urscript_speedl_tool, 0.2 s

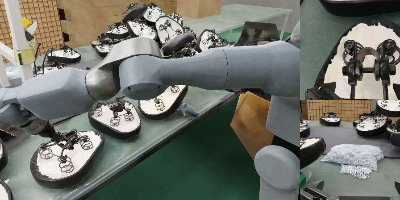R 409 511 1061, -70 24 68, 69 -2 72, 103. L -312 549 644, 12 85 52, 84 20 -51, 85. Camera 661, 0 49 87, 100 -1 0

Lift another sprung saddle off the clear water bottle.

speedl(in_tool([0.000, 0.000, 0.000, 0.00, 0.00, 0.00]), a=5) # right
rq_move(0) # right
speedl(in_tool([0.002, -0.001, -0.002, 0.02, 0.00, 0.01]), a=5) # left
rq_move(36) # left
